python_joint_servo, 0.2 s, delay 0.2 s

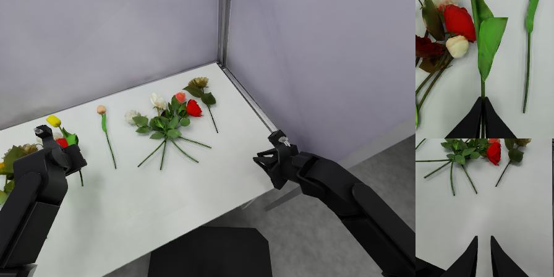R joints 5 32 25 -113 -27 14 43, 433 -116 131, 53 56 -64, 72 -69 0, 16. L joints -11 -29 3 103 28 36 -64, 426 428 79, 40 24 -89, 53 -85 1, 4. Torso joints 32. Base. Camera 220 26 607, 50 1 -87, 3 -100 1
right.servo_j([0.087, 0.562, 0.440, -1.972, -0.477, 0.239, 0.744])
right.gripper.move(0.016)
left.servo_j([-0.196, -0.509, 0.047, 1.806, 0.493, 0.627, -1.124])
left.gripper.move(0.004)
torso.move(0.032)
base.move(0.000, 0.000, 0.000)

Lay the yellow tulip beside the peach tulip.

left.servo_j([-0.068, -0.444, -0.017, 1.643, 0.462, 0.602, -1.151])
left.gripper.move(0.000)
